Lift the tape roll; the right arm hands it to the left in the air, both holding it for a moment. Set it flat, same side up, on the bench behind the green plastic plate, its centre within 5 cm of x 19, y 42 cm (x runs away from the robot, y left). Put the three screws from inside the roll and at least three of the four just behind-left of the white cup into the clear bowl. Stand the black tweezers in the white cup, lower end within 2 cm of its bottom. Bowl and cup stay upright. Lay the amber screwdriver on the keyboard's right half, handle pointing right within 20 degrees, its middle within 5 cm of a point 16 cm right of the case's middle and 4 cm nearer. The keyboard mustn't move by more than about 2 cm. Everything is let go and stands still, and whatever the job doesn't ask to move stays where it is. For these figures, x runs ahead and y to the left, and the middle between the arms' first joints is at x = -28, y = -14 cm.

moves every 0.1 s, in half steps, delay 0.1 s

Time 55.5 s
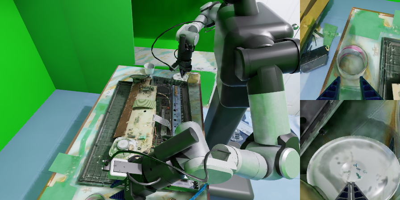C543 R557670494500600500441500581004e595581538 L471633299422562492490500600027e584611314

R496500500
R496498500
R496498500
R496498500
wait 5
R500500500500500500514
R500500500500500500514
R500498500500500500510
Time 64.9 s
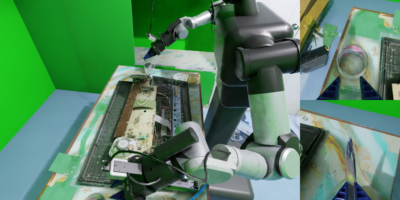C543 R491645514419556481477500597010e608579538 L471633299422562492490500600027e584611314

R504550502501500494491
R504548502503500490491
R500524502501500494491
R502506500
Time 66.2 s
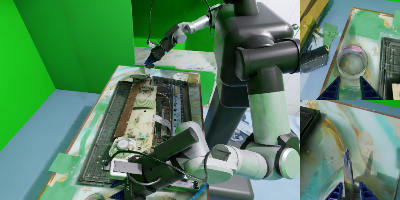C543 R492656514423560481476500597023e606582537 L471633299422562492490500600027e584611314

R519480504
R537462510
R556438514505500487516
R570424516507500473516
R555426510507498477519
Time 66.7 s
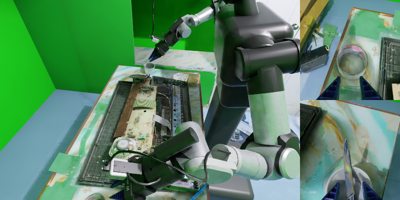C543 R502646517427566483478501598034e610569540 L471633299422562492490500600027e584611314

R543452505506498481512
R528478501505498487506
R510490503
hold
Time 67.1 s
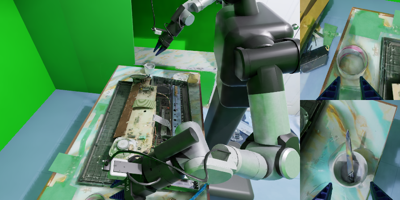C543 R509637518435574485477500597049e609548539 L471633299422562492490500600027e584611314

hold
hold
hold
hold
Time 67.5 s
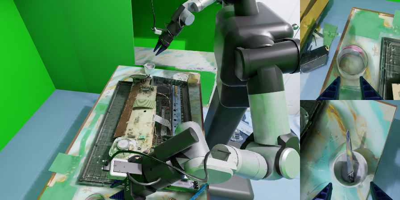C543 R509637518435574485477500597049e609549539 L471633299422562492490500600027e584611314

hold
hold
hold
hold
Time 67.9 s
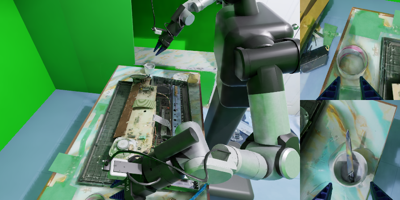C543 R509637518435574485477500597049e609549539 L471633299422562492490500600027e584611314

hold
hold
hold
hold
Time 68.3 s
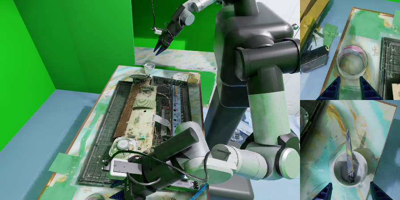C543 R509637518435574485477500597049e609549539 L471633299422562492490500600027e584611314

done
